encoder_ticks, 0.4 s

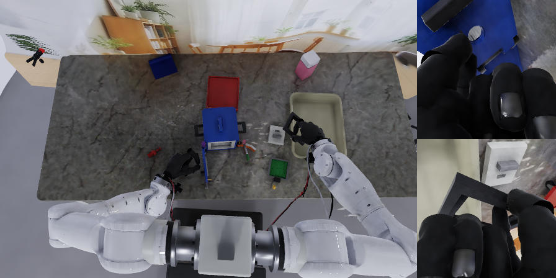R joints -96 -26 65 -104 -5 15 -2, 440 -280 113, 22 74 -63, -86 46 24, 9, tips -2 -135 206, 2 -143 192, -25 -123 111, 3 -113 108, 6 -116 93. L joints 76 -34 -9 -98 2 -11 54, 311 86 94, 9 -100 2, 99 9 -9, 0, tips 32 150 187, 32 149 173, -4 137 98, 19 125 96, 23 129 78. Camera -14 32 1277, 34 2 -94, 4 -100 0
960,1758,2791,860,1996,2220,2021,9,-2,-135,206,2,-143,192,-25,-123,111,3,-113,108,6,-116,93,2912,1659,1949,935,2071,1924,2665,0,32,150,187,32,149,173,-4,137,98,19,125,96,23,129,78

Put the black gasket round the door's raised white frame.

876,1797,2849,819,2102,2144,2005,0,-2,-135,207,2,-143,192,-25,-123,111,3,-113,108,6,-116,93,2914,1642,1949,938,2069,1937,2665,0,32,150,187,32,149,173,-4,137,98,19,125,96,23,129,78
